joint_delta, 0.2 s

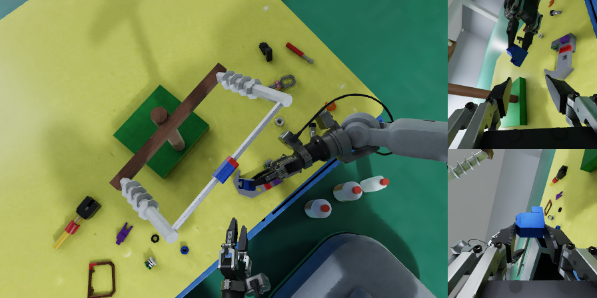R joints -32 41 -32 82 110 -27 -41, 470 -11 158, 26 97 0, 25 -7 -97, 38. L joints -23 -20 105 -120 -4 -2 -23, 420 85 162, 63 -70 -35, -58 -11 -81, 46. Camera 463 91 957, 14 -13 -98, -67 -74 0

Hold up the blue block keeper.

R500500500500500500500462 L558488465510445466460499
